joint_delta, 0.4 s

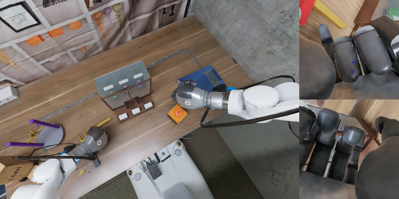R joints -56 -65 7 -134 -79 54 22, 497 -225 227, 72 -34 -60, -43 -90 0, 19, tips -45 -144 237, -44 -172 236, -11 -127 172, 11 -127 167, 23 -134 139. L joints 24 61 46 -100 111 -41 25, 544 215 51, 74 16 -65, 17 -98 -6, 29, tips -72 145 220, -72 184 221, -32 148 128, -13 151 125, 2 166 111. Camera 351 12 776, 29 -16 -94, -47 -88 0

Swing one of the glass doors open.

R533540381480368460466513t497505502i497493502 L522563448419406477437503t500500500i500500500
